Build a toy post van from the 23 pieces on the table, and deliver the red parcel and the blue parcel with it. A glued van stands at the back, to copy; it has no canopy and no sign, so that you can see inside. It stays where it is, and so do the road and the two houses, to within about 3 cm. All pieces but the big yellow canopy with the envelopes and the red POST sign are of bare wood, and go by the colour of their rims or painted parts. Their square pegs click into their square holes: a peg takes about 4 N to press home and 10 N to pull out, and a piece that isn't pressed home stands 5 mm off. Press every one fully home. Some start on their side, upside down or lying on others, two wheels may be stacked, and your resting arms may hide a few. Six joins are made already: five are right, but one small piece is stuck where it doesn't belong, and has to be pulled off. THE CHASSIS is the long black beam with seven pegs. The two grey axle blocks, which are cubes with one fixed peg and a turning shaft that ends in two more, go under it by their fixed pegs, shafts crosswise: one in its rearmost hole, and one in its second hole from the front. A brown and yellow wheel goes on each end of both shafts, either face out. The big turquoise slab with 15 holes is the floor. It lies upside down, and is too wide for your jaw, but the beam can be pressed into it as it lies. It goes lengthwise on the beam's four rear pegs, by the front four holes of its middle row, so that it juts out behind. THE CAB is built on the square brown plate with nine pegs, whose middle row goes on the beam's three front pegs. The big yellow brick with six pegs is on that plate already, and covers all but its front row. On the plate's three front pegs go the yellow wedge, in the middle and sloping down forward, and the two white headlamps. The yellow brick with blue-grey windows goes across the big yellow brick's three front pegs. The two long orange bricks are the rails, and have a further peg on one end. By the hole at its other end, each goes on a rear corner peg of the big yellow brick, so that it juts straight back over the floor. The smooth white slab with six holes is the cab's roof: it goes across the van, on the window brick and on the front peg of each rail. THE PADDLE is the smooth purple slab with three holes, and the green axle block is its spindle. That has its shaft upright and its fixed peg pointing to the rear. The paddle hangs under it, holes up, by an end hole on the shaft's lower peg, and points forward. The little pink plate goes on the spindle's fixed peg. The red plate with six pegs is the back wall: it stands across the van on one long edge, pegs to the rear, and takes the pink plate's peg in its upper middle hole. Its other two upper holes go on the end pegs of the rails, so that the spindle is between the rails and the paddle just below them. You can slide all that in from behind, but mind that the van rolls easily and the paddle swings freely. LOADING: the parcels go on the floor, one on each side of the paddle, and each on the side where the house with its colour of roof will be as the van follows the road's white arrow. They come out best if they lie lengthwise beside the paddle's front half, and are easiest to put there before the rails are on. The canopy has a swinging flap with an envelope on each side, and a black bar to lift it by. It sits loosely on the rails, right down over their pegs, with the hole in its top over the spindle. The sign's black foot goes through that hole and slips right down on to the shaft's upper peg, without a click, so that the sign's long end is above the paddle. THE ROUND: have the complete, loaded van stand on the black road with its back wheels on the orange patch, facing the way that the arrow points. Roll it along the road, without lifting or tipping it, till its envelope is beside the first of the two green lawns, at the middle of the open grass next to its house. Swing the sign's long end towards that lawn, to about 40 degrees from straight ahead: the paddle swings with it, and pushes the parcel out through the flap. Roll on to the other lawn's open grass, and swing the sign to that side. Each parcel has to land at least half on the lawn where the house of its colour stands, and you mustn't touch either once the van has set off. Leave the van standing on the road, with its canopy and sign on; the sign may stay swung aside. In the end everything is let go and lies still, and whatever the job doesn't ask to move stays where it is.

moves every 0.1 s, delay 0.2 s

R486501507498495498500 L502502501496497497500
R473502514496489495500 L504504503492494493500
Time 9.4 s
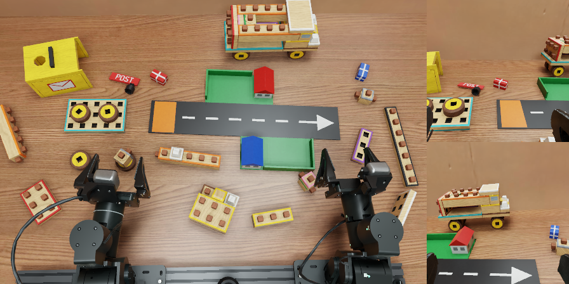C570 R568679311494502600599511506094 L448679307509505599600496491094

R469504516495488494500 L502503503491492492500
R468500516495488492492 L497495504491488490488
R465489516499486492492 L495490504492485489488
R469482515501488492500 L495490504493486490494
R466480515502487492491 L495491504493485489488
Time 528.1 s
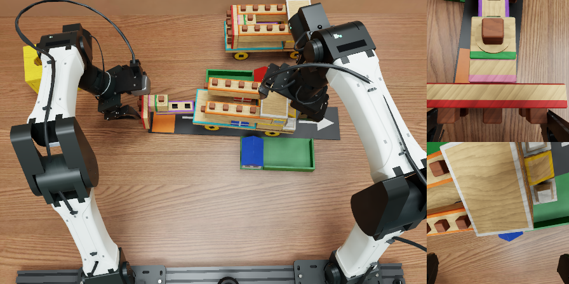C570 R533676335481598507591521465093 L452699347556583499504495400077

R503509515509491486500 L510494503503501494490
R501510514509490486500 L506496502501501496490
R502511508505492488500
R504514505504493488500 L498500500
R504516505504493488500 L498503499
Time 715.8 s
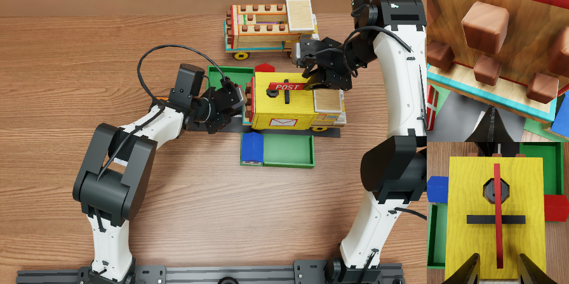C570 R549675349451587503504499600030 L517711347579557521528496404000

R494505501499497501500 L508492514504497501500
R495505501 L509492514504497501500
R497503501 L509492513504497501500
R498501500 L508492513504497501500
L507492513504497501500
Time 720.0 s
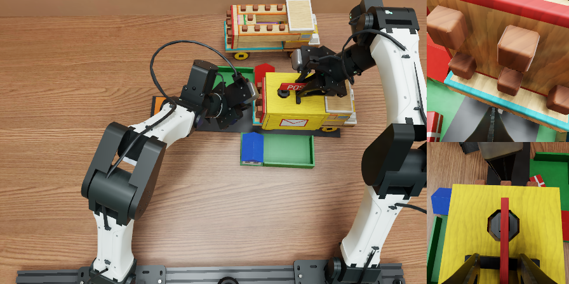C570 R546682348439579496499504600030 L521709350578557525531499405000

R493495499
R494495498
R494495497
R495495497501500497500
R495495497
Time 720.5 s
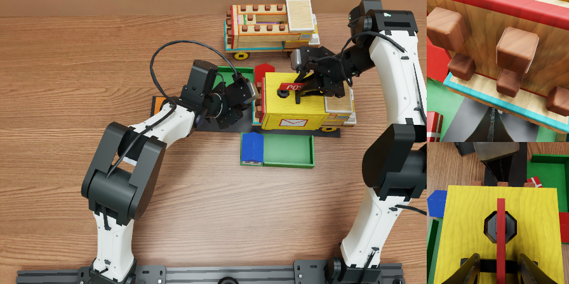C570 R546683348438578498500503600030 L521709350578557525531499405000

R495495497
R495495497501500497500
R496496498
R499495499
R502494501
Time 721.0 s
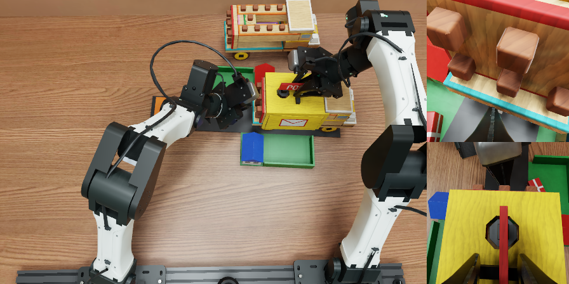C570 R544683347439579496499504600030 L521709350578557525531499405000

R503494501
R502494501
R501495501
R501497501
R501499501
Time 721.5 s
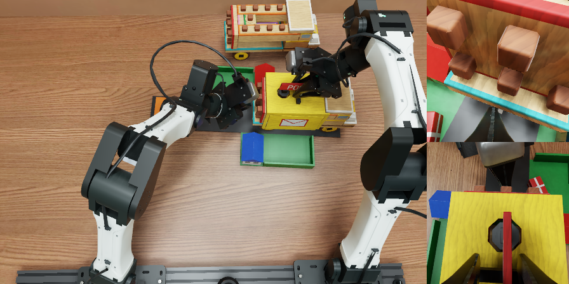C570 R544682347441581498500503600030 L521709350578557525531499405000

hold
R499499503501500502500
R497498506502500503500
R497499505501499503500
R497499504
R497499504
R497500504
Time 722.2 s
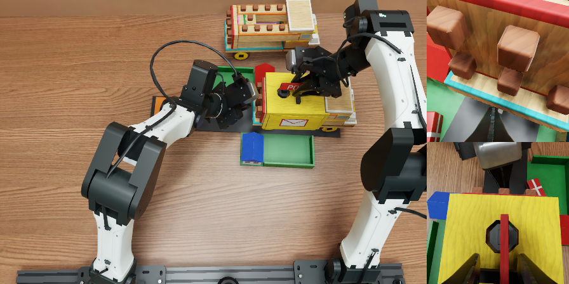C570 R543681348440580499500502600030 L521709350578557525531499405000

R498501504
R498502503
R498502503
R499505502
R500505502
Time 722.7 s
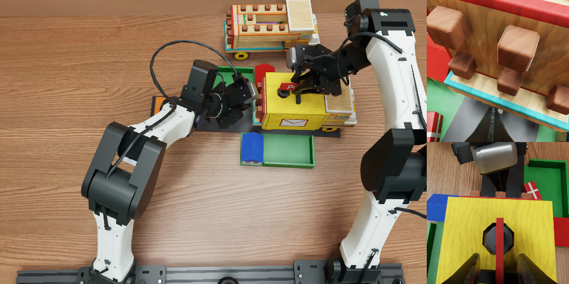C570 R543680349439579500500500600030 L521709350578557525531499405000

R500506501
R500505500
R500502500
hold
hold
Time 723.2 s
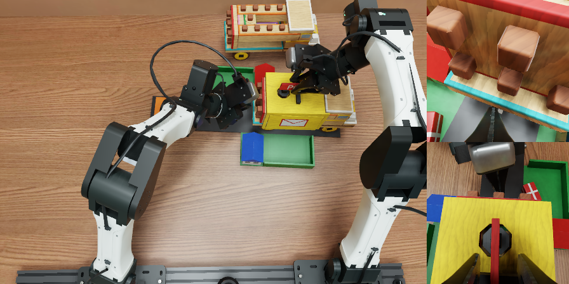C570 R543681349439579499499500600030 L521709350578557525531499405000

R500501499500501500469
R500500499500501500469
R500500498500501500491
hold
hold
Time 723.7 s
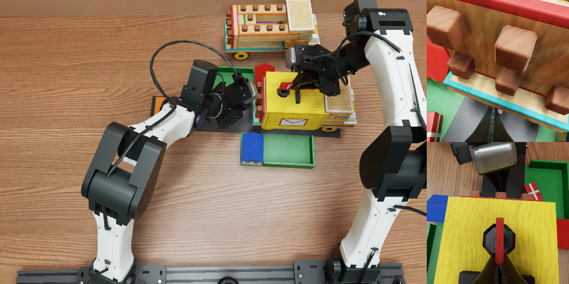C570 R543681349438579499499501600004 L521709350578557525531499405000

hold
hold
hold
hold
hold
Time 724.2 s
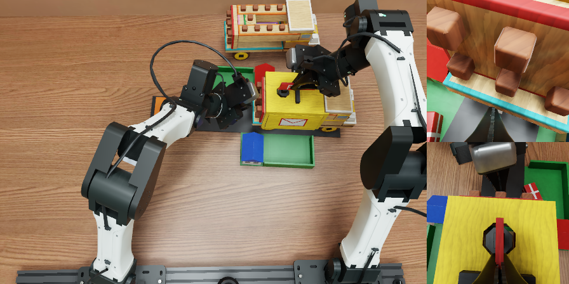C570 R543682349438578499500501600004 L521709350578557525531499405000

hold
hold
R501502500
R501505500500502499497
R501505499500506500497
R501505499499510500496
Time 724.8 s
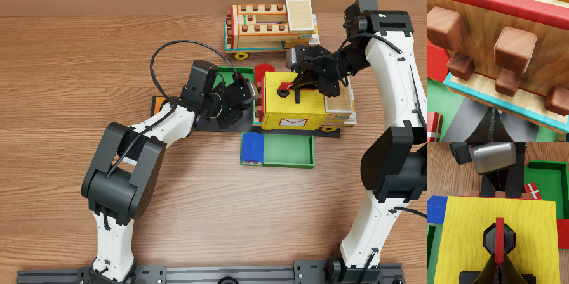C570 R543682349438578500501500600004 L521709350578557525531499405000

R500505498498514500497
R500505498497517500497
R501505498496520500497
R501505498496522500496
R500505497495525500496
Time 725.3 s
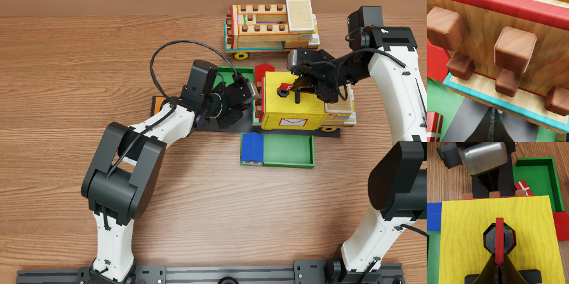C570 R543682348438577513518497598004 L521709350578557525531499405000

R499504497495526499497
R499504497494526499496
R500505497494527499496
R500505497494525500496
R500505497495524500496
